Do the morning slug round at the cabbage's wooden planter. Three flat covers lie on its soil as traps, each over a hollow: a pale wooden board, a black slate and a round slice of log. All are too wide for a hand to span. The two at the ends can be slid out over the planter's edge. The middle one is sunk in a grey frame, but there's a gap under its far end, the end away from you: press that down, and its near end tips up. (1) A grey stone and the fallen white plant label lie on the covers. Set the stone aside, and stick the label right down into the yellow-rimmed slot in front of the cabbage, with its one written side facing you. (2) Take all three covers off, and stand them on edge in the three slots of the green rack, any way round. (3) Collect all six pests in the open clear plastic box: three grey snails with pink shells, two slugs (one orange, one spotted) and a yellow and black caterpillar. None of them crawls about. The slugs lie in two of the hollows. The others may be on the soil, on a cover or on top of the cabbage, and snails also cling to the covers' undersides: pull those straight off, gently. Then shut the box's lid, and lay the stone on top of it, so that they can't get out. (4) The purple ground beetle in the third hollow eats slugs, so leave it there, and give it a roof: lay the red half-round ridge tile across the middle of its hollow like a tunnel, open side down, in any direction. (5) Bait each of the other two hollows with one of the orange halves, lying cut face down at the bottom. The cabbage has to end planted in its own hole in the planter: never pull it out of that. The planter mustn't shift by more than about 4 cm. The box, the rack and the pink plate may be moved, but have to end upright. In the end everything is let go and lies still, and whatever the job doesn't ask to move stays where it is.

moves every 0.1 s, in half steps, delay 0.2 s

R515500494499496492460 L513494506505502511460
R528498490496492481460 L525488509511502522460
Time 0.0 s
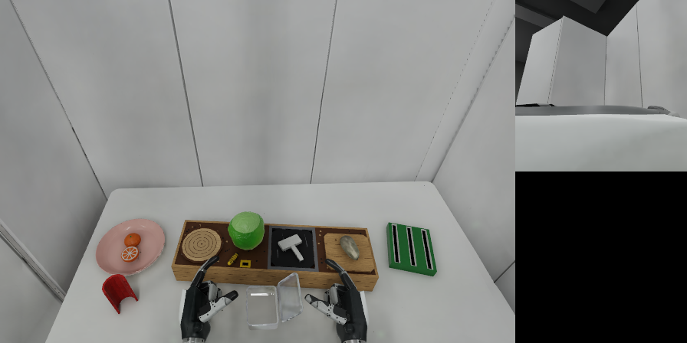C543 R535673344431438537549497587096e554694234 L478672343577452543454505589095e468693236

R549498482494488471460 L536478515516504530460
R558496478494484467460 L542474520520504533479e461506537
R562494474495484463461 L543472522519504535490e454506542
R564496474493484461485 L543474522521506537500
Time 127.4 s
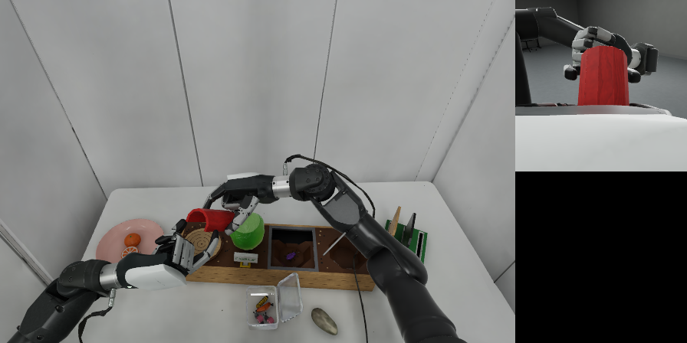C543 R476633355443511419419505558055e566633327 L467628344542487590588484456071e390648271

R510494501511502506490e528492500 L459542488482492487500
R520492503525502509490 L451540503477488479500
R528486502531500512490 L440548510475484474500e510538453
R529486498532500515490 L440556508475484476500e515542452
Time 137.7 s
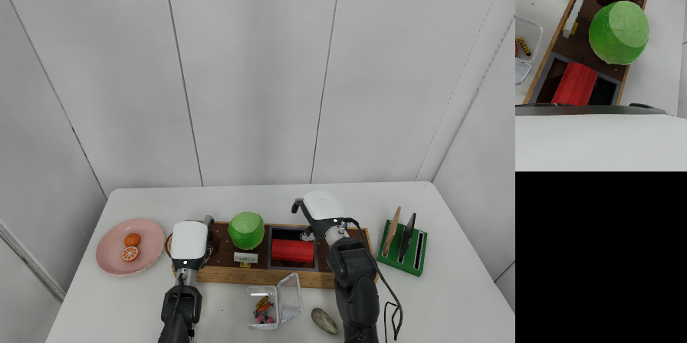C543 R524664378446582518477465591057e553680295 L466678381515570570503429570050e451689270

L457442520510516530500
L446460523507518535500
L440466526505518537500
L440462526507518537500
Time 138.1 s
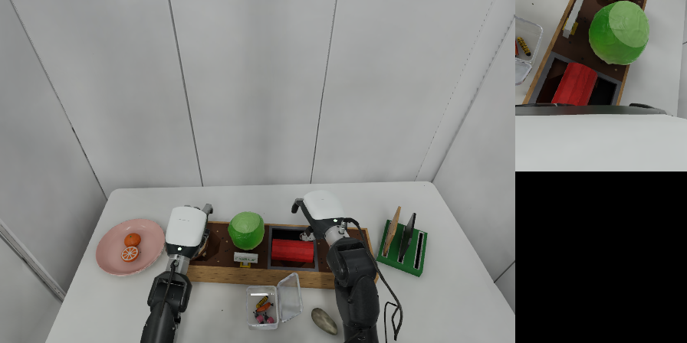C543 R524664378446582518477465591057e553680295 L463667383512569571520428567043e441685276

L440458526509518538500e382428534
L442460524507518537500e381418530
L434464525507516539500
L422476522503516537500
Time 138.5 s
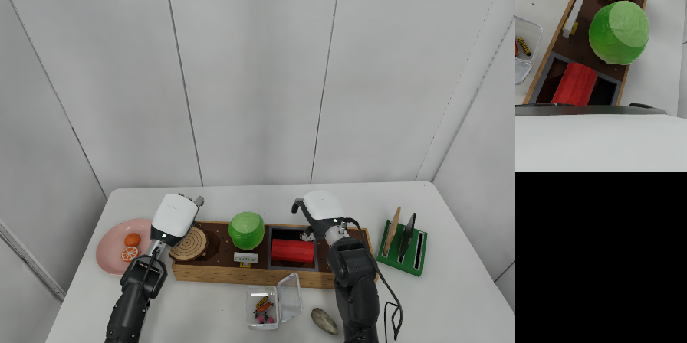C543 R524664378446582518477465591057e553680295 L455663387507569572545433560043e424676281

L421490517499518534500e408402520
L425518506491516525500e418412509
L419536499485510520500
L424540496486506514500
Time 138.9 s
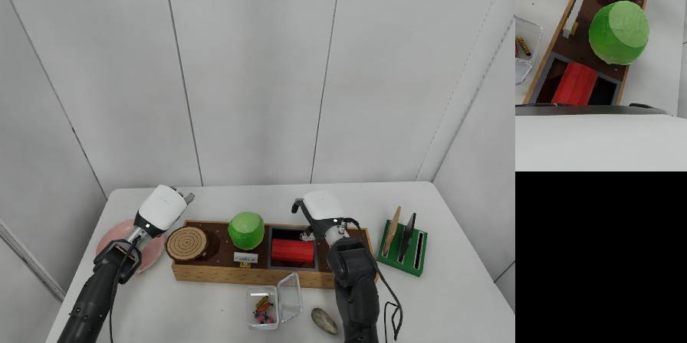C543 R524664378446582518477465591057e553680295 L446662389503570572565445551043e408662285

L441550490486504500500
L452554485487504488500e475468494
L460552484488502486500e478472497
L463542487493496481500
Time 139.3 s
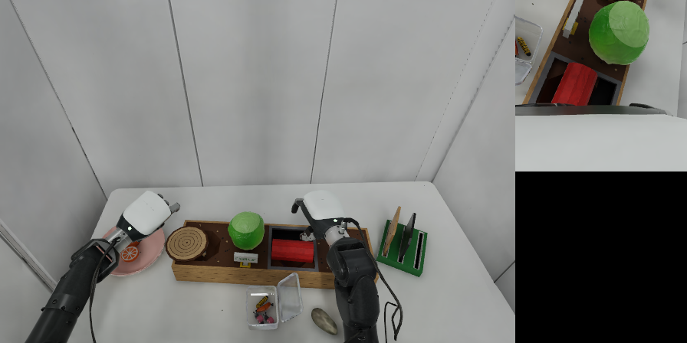C543 R524664378446582518477465591057e553680295 L435671387504576565571452552043e401654285

L477528489498494469500
L490530486499494462500
L496540483497494463500e509518493
L500534486497496477500
